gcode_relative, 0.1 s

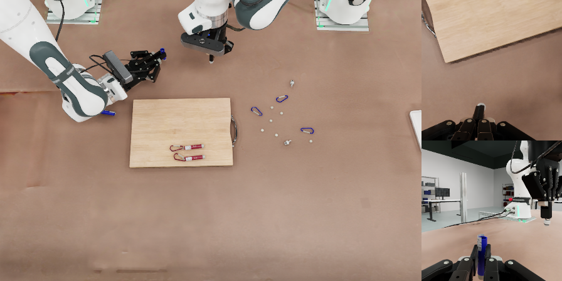R 256 -147 86, -63 77 1, 77 63 -1, 13. L 288 24 127, 7 -1 -100, -31 -95 -1, 2. Camera 872 23 1030, -32 0 -95, -1 100 0

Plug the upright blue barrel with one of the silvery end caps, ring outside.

T1 G91 G1 X0.0 Y0.0 Z0.0 A0.0 B0.0 C0.0 S0.0
T2 G91 G1 X-2.7 Y-11.8 Z7.3 A0.3 B0.3 C-3.9 S0.0
